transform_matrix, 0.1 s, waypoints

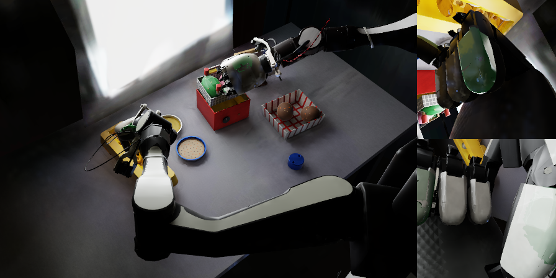R 501 -10 179, 27 -2 -96, -8 -100 0, 18, tips 37 93 77, 40 49 81, 23 72 13, 39 70 2, 56 70 -11. L 442 273 110, -19 -51 -84, 94 14 -30, 0, tips 26 -86 71, 23 -59 74, 15 -74 14, 32 -74 2, 48 -75 -9. Camera -154 505 959, 52 -34 -78, -55 -84 0
right matrix: 0.961 -0.081 0.265 0.501 -0.078 -0.997 -0.020 -0.010 0.266 -0.001 -0.964 0.179; gripper: 0.018; thumb: 0.037 0.093 0.077; index: 0.040 0.049 0.081; middle: 0.023 0.072 0.013; ring: 0.039 0.070 0.002; little: 0.056 0.070 -0.011
left matrix: -0.267 0.944 -0.191 0.442 0.848 0.136 -0.513 0.273 -0.459 -0.299 -0.837 0.110; gripper: 0.000; thumb: 0.026 -0.086 0.071; index: 0.023 -0.059 0.074; middle: 0.015 -0.074 0.014; ring: 0.032 -0.074 0.002; little: 0.048 -0.075 -0.009

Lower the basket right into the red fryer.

right matrix: 0.954 -0.089 0.286 0.504 -0.084 -0.996 -0.029 -0.012 0.288 0.003 -0.958 0.181; gripper: 0.000; index: 0.040 0.048 0.081
left matrix: -0.269 0.944 -0.193 0.443 0.849 0.137 -0.510 0.273 -0.454 -0.301 -0.838 0.110
